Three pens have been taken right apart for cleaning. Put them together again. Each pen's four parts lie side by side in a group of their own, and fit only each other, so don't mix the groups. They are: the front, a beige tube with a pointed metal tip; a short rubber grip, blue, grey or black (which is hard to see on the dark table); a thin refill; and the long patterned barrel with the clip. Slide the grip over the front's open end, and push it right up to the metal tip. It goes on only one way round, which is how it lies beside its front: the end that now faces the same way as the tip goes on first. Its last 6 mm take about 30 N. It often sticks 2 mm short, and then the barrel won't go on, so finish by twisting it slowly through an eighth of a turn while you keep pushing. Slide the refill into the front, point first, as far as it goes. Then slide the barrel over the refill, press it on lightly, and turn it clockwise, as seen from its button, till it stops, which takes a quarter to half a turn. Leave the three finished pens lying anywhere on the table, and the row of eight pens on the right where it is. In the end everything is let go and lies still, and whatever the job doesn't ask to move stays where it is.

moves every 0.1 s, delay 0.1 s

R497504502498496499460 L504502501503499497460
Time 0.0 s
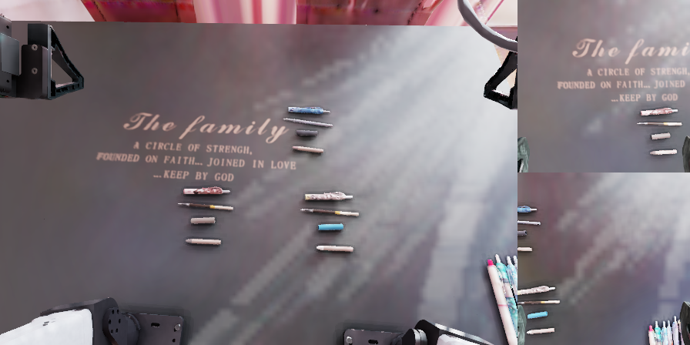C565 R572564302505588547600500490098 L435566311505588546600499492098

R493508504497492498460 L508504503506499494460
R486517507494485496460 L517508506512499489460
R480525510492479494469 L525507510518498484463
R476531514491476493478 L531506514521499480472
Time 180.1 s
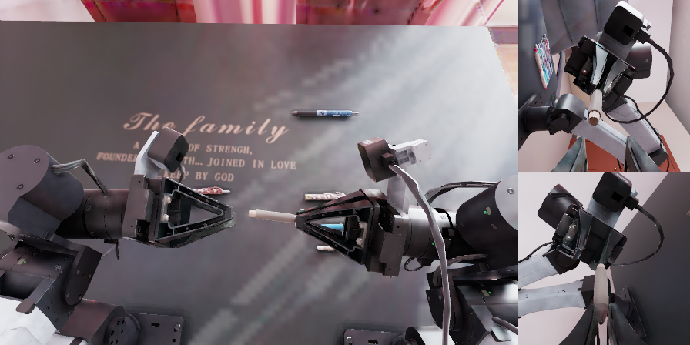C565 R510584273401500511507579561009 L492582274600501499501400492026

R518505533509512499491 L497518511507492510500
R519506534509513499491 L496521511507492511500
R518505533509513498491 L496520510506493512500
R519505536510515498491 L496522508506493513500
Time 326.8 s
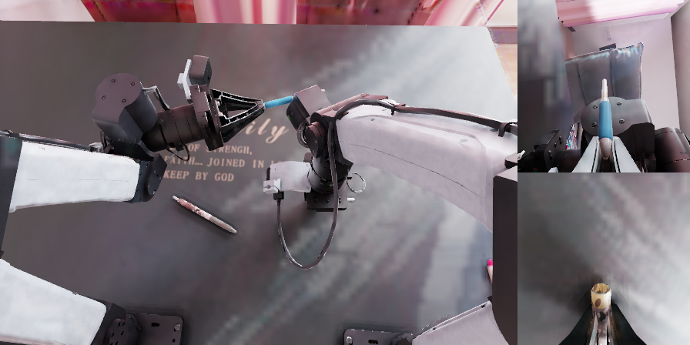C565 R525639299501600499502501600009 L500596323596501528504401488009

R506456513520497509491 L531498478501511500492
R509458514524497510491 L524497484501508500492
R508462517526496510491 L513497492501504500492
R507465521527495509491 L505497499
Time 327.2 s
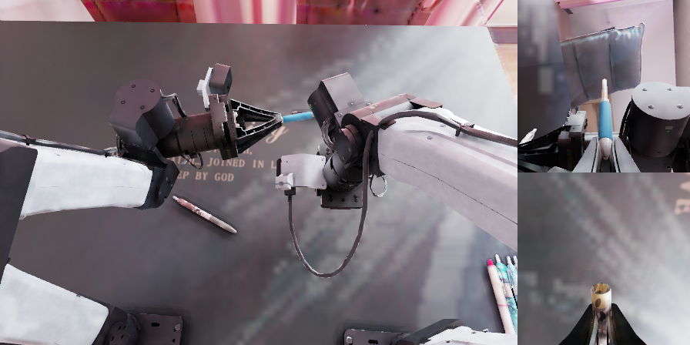C565 R529629300494599514502486599009 L507596316598501519504401488009

R505465524529495509491 L503497500
R505464526530495509491 L503497500
R505463527531495509491 L502497501
R505461528532495508491 L502497501
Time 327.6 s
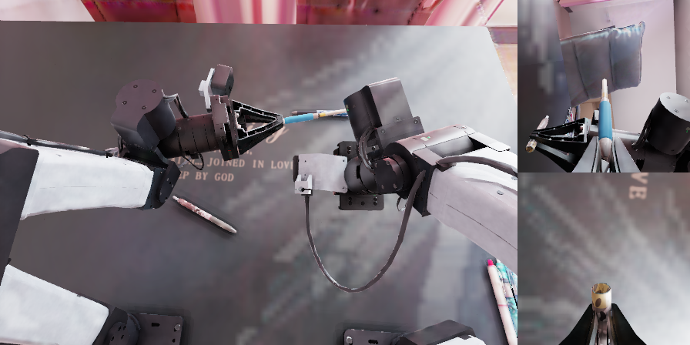C565 R533623303487592536501464593009 L507596316598501519504401488009

R504460529533495507491 L502496501
R504459529534495506491 L502496501
R504458529535495505491 L502497500
R504457529536496504491 L502497499
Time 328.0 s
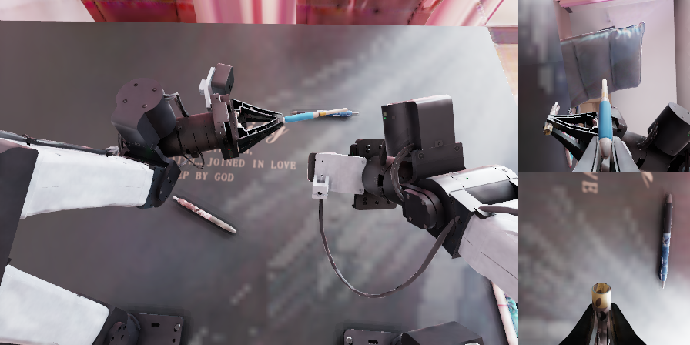C565 R536618307481580556502443582009 L507596317598501519504401488009

R504454529536496503491 L501498499
R504452530537497503491
R505450530538498502491
R504449528539498501491
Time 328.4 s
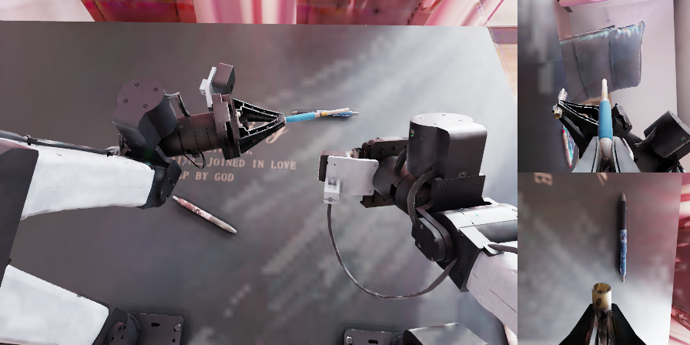C565 R539615312478564574502425566009 L508596316598501518504401488009

R504447527539498501491
R504443527540499500491
R503443526540500499491
R501448521533500499491
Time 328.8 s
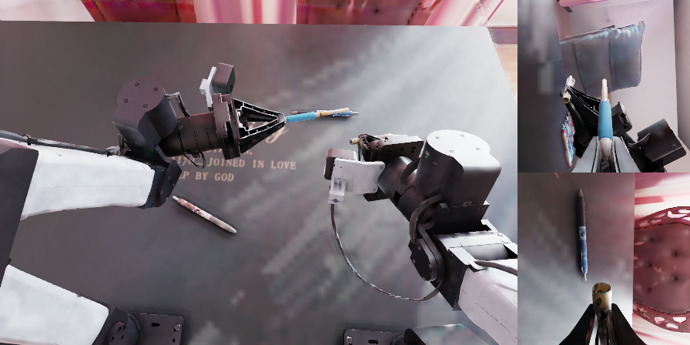C565 R541611317478544587502411545009 L508596316598501518504401488009

R501448517532500499491
R501447516532501499491
R501452514531502499491
R498455511528502499491
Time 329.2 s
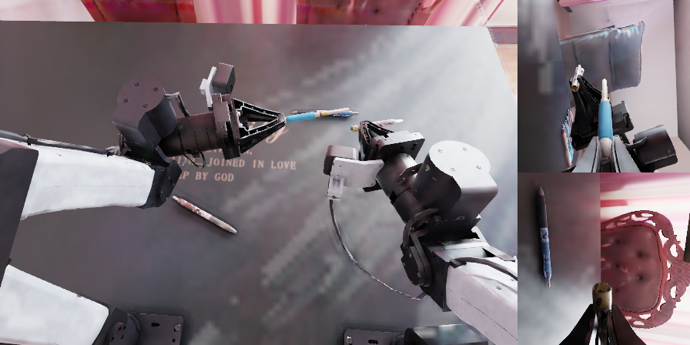C565 R541607320477527594500404528009 L508596316598501518504401488009

R497453509526503500491
R494452507525502500491
R496457505521503500491
R500463504517503500491
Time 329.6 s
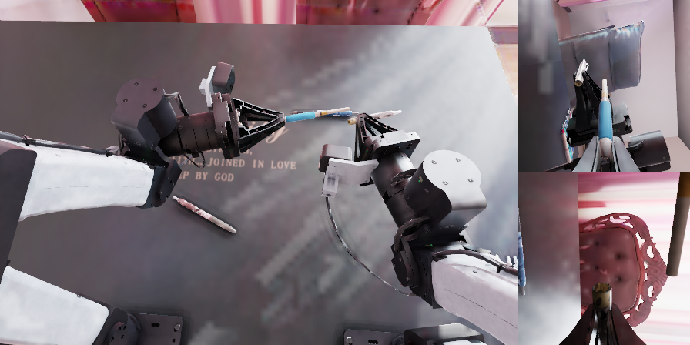C565 R539604322477515596499401515009 L508596316598501518503401488009

R502466503514503501491
R503470503512503501491
R502473502511502501491
R502474502510502501491
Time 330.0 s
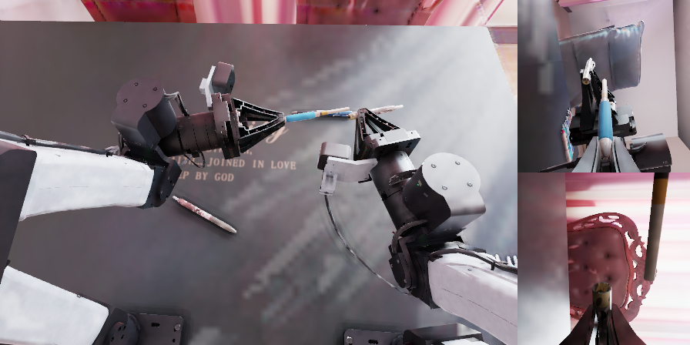C565 R539601323478510597498400510009 L508596316598501518503401488009

R501477502509501501491
R501482501507501501491
R500486501505501501491
R500491501
